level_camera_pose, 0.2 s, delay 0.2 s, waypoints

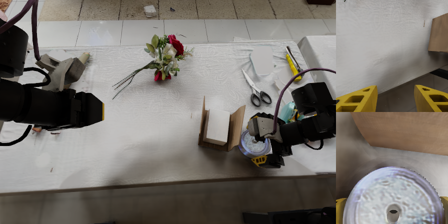R 268 538 166, -58 82 2, 5 1 100, 93. L -148 363 168, 48 84 25, 88 -48 -6, 38. Camera 556, 2 90 44, 100 -3 0
R567635292442582502505501600093 L463591292548584525588452494038

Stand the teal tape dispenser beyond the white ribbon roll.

R571620293443582506513502599094 L463591292547585525588453494039
